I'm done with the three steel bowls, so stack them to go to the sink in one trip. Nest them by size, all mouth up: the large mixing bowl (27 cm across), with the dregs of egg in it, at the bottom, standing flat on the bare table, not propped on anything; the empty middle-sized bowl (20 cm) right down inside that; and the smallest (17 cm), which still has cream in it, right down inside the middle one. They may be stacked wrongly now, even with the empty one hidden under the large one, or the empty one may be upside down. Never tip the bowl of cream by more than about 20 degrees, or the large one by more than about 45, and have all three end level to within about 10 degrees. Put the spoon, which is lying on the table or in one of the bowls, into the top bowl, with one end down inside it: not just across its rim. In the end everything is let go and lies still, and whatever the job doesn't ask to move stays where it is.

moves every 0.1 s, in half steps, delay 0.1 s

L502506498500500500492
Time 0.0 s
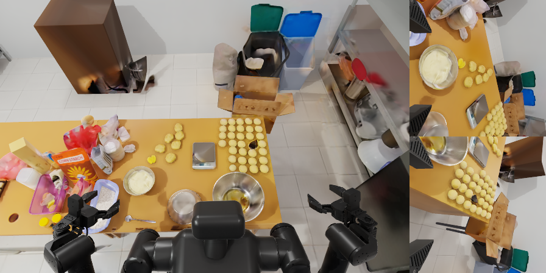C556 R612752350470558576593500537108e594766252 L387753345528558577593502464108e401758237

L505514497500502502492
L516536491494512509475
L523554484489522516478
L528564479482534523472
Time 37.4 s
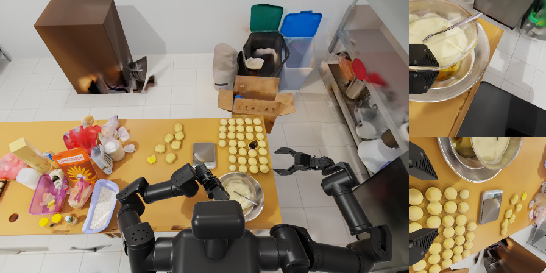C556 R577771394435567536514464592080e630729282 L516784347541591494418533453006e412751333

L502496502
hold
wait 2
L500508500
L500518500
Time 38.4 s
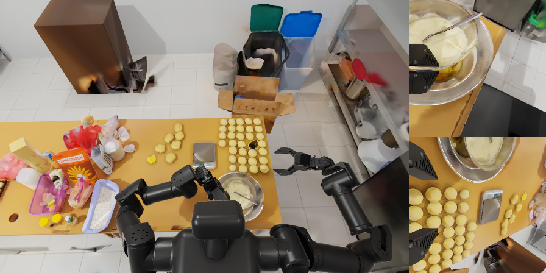C556 R577771394435567536514464592080e630729282 L517792348543590494419536453006e411753331

L494560497
L495550495
L497532495
L497522495
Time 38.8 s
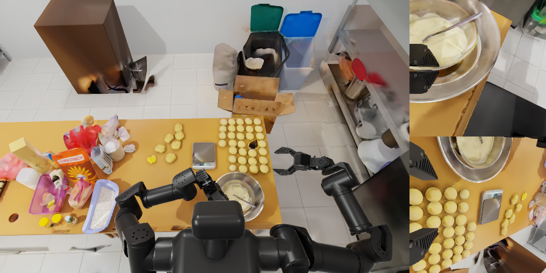C556 R577771394435567536514464592080e630729282 L517802348542590494419535453006e410755329

L498512498
L496508497
L499504496
L499504496
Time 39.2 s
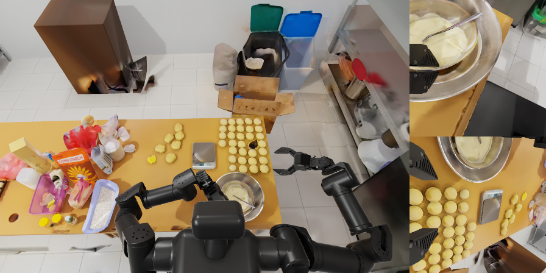C556 R577771394435567536514464592080e630729282 L517803348542591494419535453006e410755328

L499504496
L499504496
L498504498
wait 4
L500500500498500500514
L502500500
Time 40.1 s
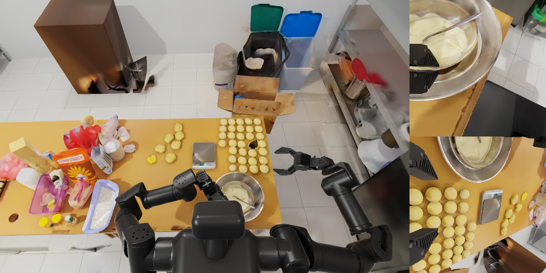C556 R577771394435567536514464592080e630729282 L516803348542591494419535453007e410755328

L504498503500500500510
L504500503
L497490504500500502507
L493480505500500500507
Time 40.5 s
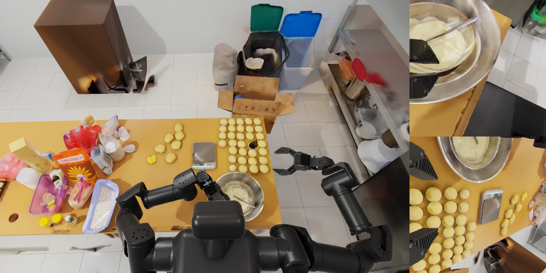C556 R577771394435567536514464592080e630729282 L517803348542590494419535453018e410755329

L481450507500500500505
L466428508
L454426528
L443438545
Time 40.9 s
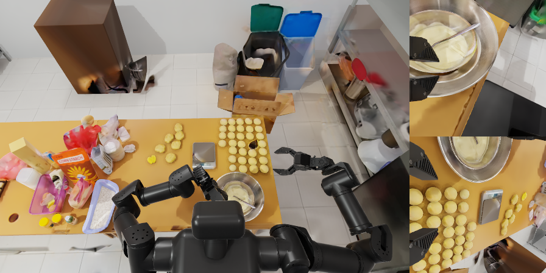C556 R577771394435567536514464592080e630729282 L512793349542591493418534454023e407751329

L437468566
L437496578
L455508561
L472506542
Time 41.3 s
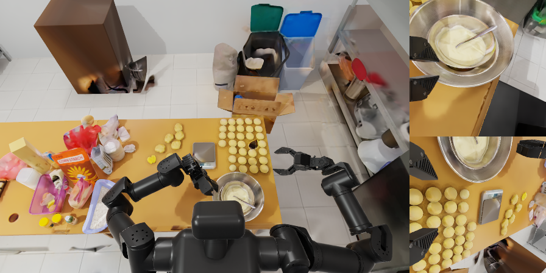C556 R577771394435567536514464592080e630729282 L501788361542591493418535454023e401746329

L489502518
L494498509
hold
hold
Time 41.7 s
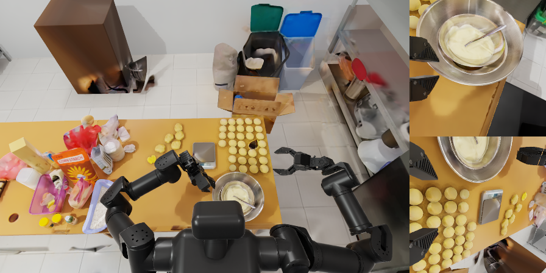C556 R577771394435567536514464592080e630729282 L498788364542591494418535454023e400745329

hold
hold
hold
hold
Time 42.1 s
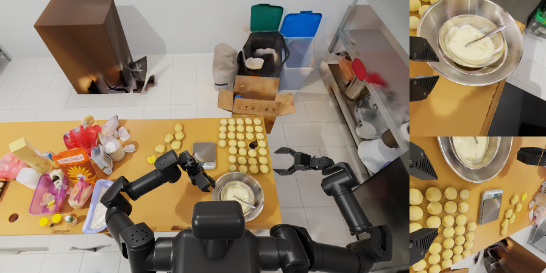C556 R577771394435567536514464592080e630729282 L498788364542591494418535454023e400745329

hold
hold
hold
hold
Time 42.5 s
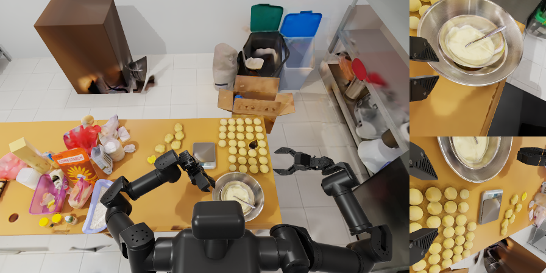C556 R577771394435567536514464592080e630729282 L498788364542590494419535453023e400745329

hold
hold
hold
hold
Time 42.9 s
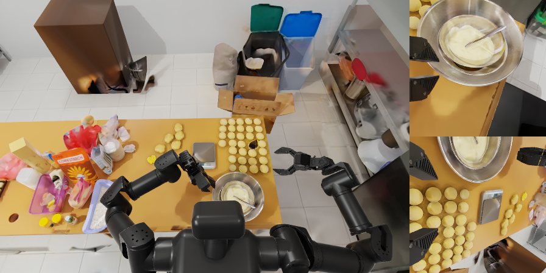C556 R577771394435567536514464592080e630729282 L498788364542590494419535453023e400745329

done
